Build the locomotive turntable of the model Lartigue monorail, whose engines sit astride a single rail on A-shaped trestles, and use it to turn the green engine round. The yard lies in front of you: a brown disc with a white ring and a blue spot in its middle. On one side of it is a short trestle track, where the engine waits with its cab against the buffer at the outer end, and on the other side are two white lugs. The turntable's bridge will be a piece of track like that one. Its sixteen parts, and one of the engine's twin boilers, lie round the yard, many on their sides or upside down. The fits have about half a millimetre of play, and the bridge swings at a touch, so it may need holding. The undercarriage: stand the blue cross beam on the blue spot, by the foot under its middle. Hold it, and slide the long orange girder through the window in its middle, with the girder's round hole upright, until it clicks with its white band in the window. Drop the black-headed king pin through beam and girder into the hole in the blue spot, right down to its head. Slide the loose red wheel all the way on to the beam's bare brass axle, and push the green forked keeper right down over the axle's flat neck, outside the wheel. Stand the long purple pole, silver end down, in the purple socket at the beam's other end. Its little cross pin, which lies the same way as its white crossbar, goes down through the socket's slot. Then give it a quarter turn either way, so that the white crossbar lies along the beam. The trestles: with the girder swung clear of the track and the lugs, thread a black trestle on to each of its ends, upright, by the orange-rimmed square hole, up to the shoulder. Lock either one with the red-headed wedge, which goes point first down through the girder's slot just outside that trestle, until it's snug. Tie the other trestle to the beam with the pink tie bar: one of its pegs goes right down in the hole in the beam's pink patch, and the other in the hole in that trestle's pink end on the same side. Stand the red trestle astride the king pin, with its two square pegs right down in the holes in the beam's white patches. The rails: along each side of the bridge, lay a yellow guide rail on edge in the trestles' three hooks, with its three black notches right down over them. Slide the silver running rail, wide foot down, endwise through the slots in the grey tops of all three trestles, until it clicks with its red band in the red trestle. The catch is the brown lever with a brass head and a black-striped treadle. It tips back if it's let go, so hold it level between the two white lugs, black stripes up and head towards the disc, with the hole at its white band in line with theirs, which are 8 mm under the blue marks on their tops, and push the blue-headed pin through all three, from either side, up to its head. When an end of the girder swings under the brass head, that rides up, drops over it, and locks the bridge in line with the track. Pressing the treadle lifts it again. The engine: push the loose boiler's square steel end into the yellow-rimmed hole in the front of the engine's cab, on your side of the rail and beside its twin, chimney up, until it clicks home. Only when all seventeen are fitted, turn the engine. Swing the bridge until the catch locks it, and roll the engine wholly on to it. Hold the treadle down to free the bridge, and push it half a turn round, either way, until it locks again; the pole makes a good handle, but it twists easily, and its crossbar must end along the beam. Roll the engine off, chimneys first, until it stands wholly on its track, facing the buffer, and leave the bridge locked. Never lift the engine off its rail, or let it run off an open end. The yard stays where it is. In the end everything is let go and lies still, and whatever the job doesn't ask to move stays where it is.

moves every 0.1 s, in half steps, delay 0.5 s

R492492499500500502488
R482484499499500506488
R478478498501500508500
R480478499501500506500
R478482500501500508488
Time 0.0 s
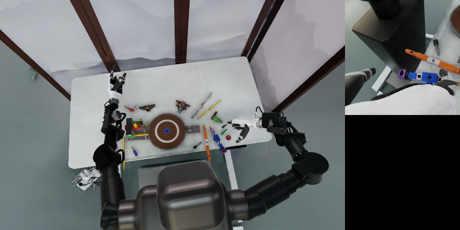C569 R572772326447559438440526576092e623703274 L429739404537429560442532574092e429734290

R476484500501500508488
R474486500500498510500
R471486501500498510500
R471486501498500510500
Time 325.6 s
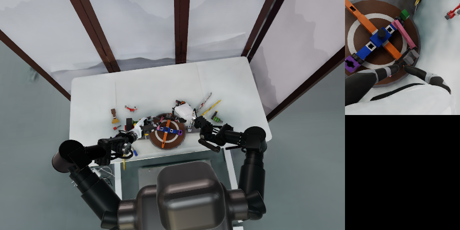C569 R499785357446584497449471581007e586722304 L482758341594494533475552581025e408688282

R495512505
R491508505
R489504504
R489502504
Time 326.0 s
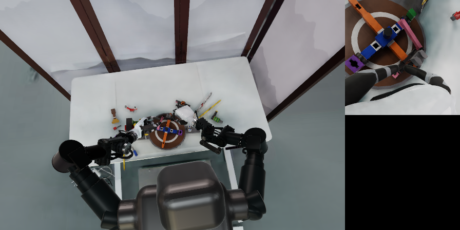C569 R500788356445583495448470580007e586724304 L482758341594494533475552581025e408688282

R489500504
R489498504
R489496506
R491496507
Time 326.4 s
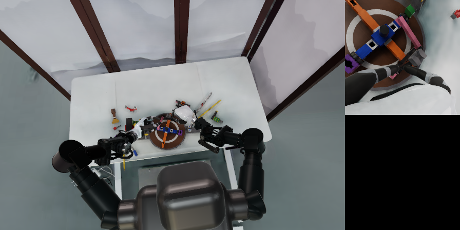C569 R499790357445584496448470580007e584726304 L482758341594494533475552581025e408688282

R491498507
R493498505
R493496503
R491496505
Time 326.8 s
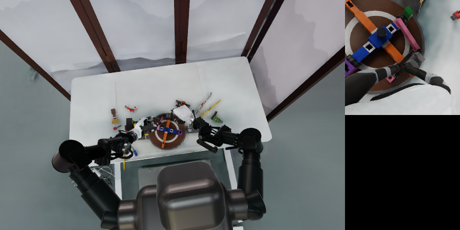C569 R497790357445584495448471580007e582726304 L482758341594494533475552581025e408688282

R491498505
R491498505
R491496505
R491496505
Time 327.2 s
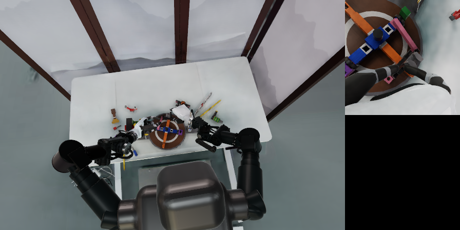C569 R496790358445584495448471580007e581727304 L482758341594494533475552581025e408688282

R491496505
R491498505
R493498503
R498498502
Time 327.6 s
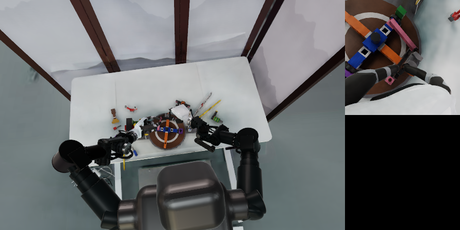C569 R494790358445584495448471580007e580727305 L482758341594494533475552581025e408688282

R500496502
R500496502
R500496502
hold
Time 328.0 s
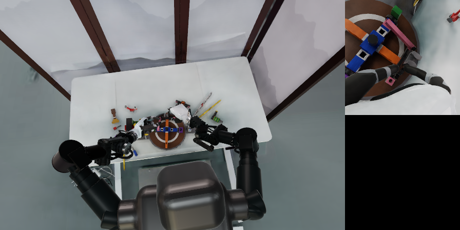C569 R493790359445584495448470580007e579727305 L482758341594494533475552581025e408688282

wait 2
R508494501
R516486501
R524482504503498496500
R526482504503496492500
R526482502505496493500
R523494506511490484515
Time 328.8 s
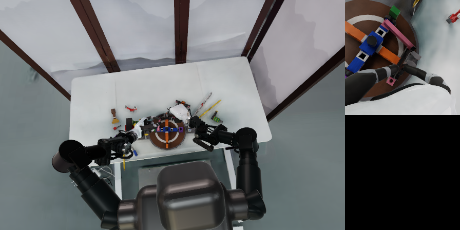C569 R493789359445583495448470580007e579726305 L482758341594494533475552581025e408688282

R523508510516484474515
R514514514516484474520
R509518518514486478516
R502514511511488484508
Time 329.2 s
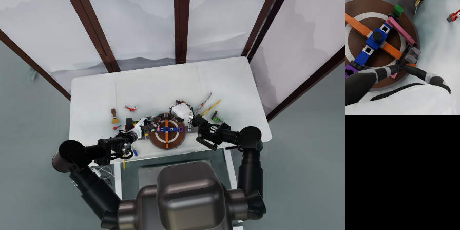C569 R496786359447585495445470578007e582723305 L482758341594494533475552581025e408688282

R502516511509488483510
R504520513511488482510
R502520512511488482506
R502520512509488481500
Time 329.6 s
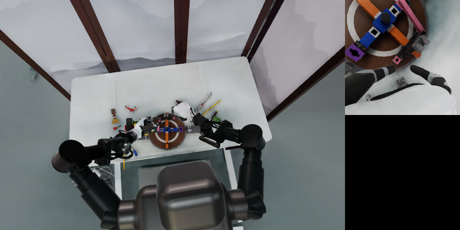C569 R501788361462593500433473570024e582719306 L482758341594494533475552581025e408688282

R504520515511488482500
R504518515511488482500
R504518515509490481500
R504514515509490483500
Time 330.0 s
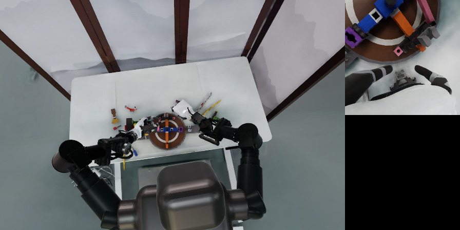C569 R503792364475597505425477562033e578719307 L482758341594494533475552581025e408688282

R502514512508490485500
R502512511508492487500
R501512508506492489500
R503512507506494489500
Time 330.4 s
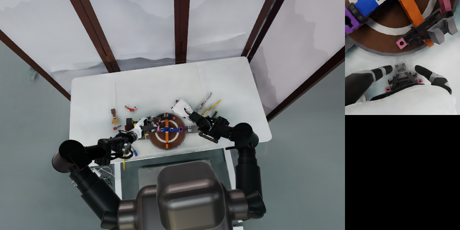C569 R504796367488599510418484554034e574719308 L482758341594494533475552581025e408688282

R503510509506494489500
R503510509506494489500
R501508506506494491500
R501508504504496490500
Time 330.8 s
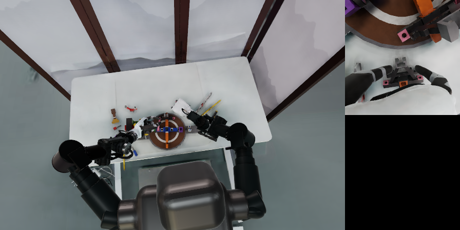C569 R505799370497599516413489548034e570719309 L482758341594494533475552581025e408688282

R500506502503496494500e501512496
R498506502e503514496
R508518499499500496500
R506514501
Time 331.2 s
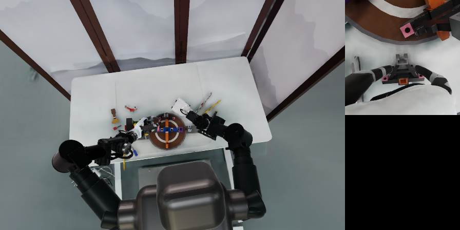C569 R507800372504598520411494545034e568720309 L482758341594494533475552581025e408688282

R501512496500498498500
R503514496501498496500
R502514498
R500512500
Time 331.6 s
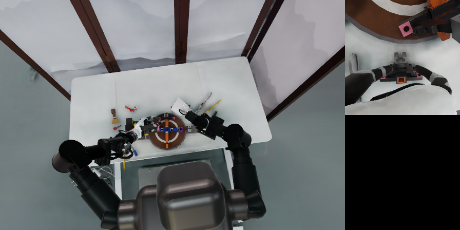C569 R507801373506597522410496543034e567721308 L482758341594494533475552581025e408688282

R500514498501498496500
R500514498
R500512498501498496500e501518494
R502512498e501518494
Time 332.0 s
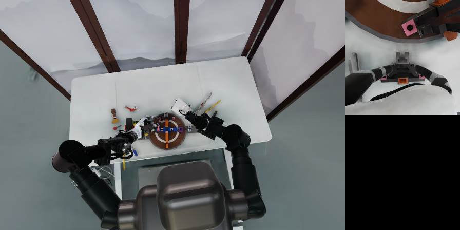C569 R507803373508597523410497542034e566722308 L482758341594494533475552581025e408688282

R507516497
R503510496
R499506496
R499506496
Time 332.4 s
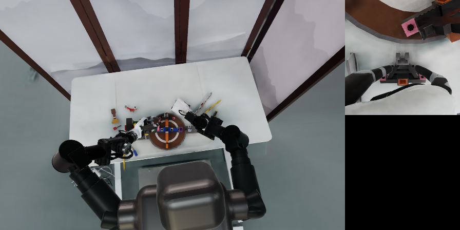C569 R507804374510596524409499542034e565723308 L482758341594494533475552581025e408688282

R499506496
R499506496
R500504498
hold
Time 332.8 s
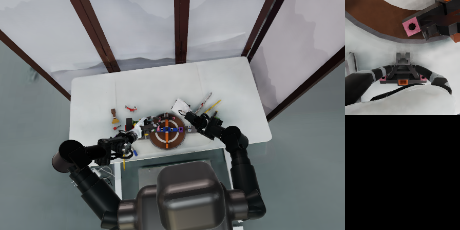C569 R508805374511596524409500542034e566725307 L482758341594494533475552581025e408688282

hold
hold
hold
R500506500
R500512500
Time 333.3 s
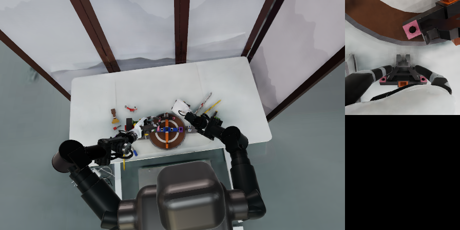C569 R508806374511596524409500541034e565725307 L482758341594494533475552581025e408688282

R500510500
R500508500
R500510502
R500510500
R500510500
R502508500
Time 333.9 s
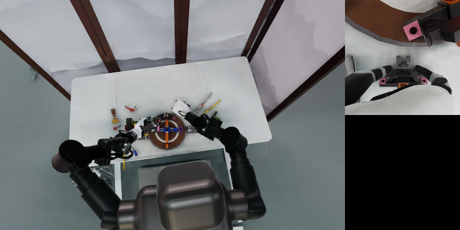C569 R508807374511596524409500542034e565726307 L482758341594494533475552581025e408688282

R500506500
R500504502500498498492
R500502502500498498492
R500502502500500500489
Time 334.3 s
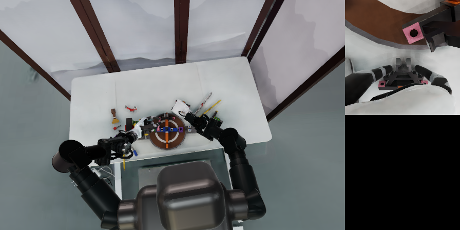C569 R508809374511597524409500542034e564728306 L482758341594494533475552581025e408688282

R500502502500500500491e503512494
R500502502500500500477
R504506499500500500480
R505506497500500498483
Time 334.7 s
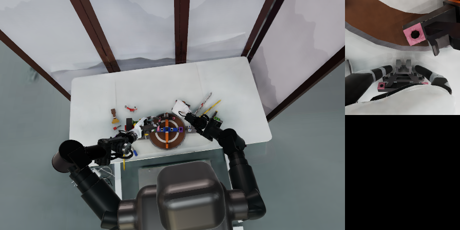C569 R508810374511596524409500541033e563729305 L482758341594494533475552581025e408688282

R505506497498500498483
R505506497498500498483
R505500497
R505496497
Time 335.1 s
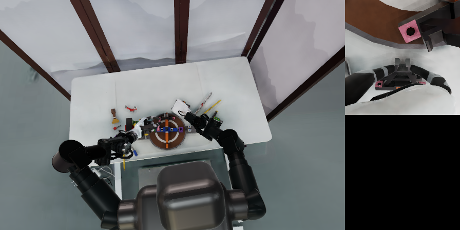C569 R507809375510596525409499541021e563730305 L482758341594494533475552581025e408688282

R504490499
R504482503
R501484504
R501486508
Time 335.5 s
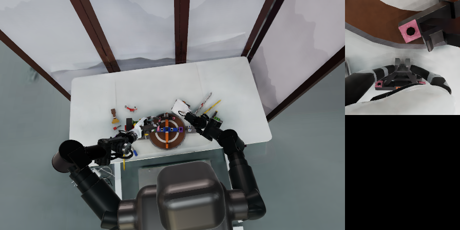C569 R507809375510596525409499541021e563730305 L482758341594494533475552581025e408688282

R501492506
R501492508
R501492506
R501492506
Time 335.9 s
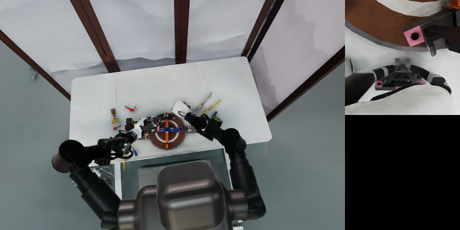C569 R508808374511597523408501540021e565729306 L482758341594494533475552581025e408688282

R501494504
R499496504
R500498502
hold
hold
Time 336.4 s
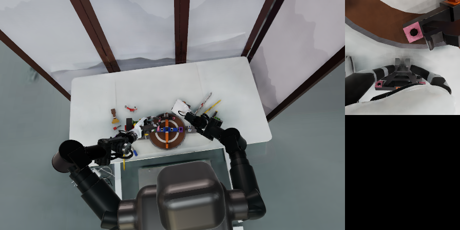C569 R508808374511596524409501541021e565728306 L482758341594494533475552581025e408688282

hold
R503490496
R505478493
R511472496
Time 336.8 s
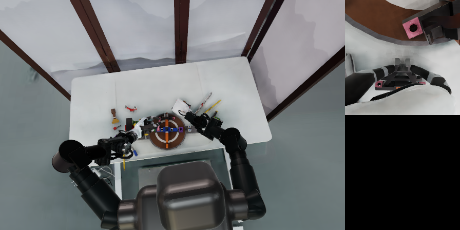C569 R508807375511596524409500541021e565728306 L482758341594494533475552581025e408688282

R512478500
R517486495
R521490485
R525490484502498500490
R527492484
R529492484
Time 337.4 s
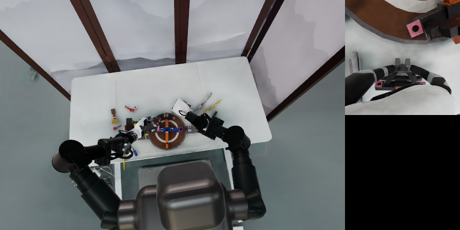C569 R508803373511596524409500540021e569724307 L482758341594494533475552581025e408688282

R525492484
R525492486
R525494484
R527496484
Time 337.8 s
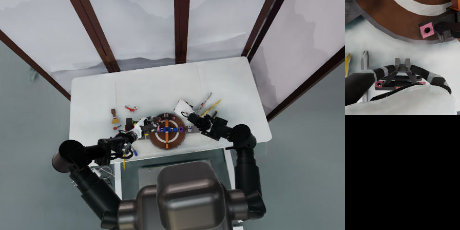C569 R512801370510596525408500540021e574722307 L482758341594494533475552581025e408688282

R527498482
R527498482
R525498482502498498490
R525498482
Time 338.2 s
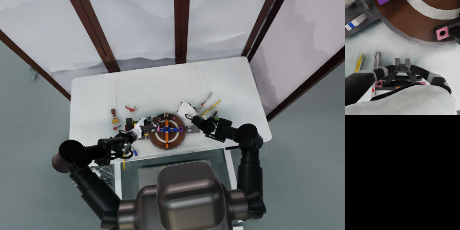C569 R516799366510596525408499540021e580719307 L482758341594494533475552581025e408688282

R525498482
R518498489
R518500487
R521500481e526502488
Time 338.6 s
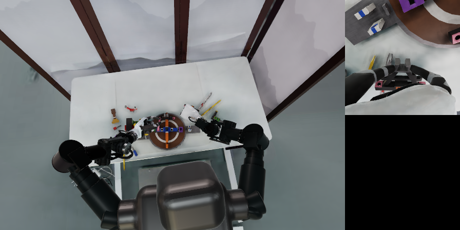C569 R520799362510596525408500539021e585717306 L482758341594494533475552581025e408688282

R526500480
R530506479
R530504479
R528502478
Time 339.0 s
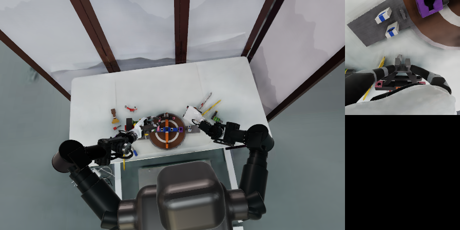C569 R524798359511596526408500539021e589716305 L482758341594494533475552581025e408688282

R528502480
R521504485
R519504483500500500490
R522504479
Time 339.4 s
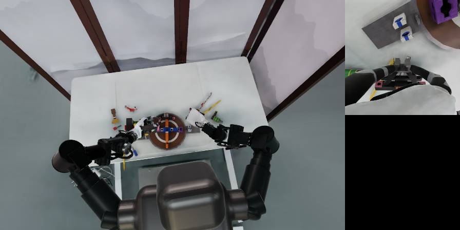C569 R528798356510596526408499539021e594715303 L482758341594494533475552581025e408688282

R526504478
R526504478
R526504478
R526504478
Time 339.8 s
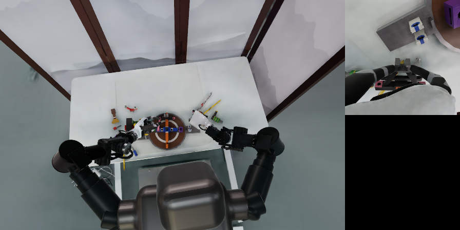C569 R532797352510596527408499539021e598714301 L482758341594494533475552581025e408688282

R526502478500500500490e530504477
R521502483e526508480
R526510480
R524508478
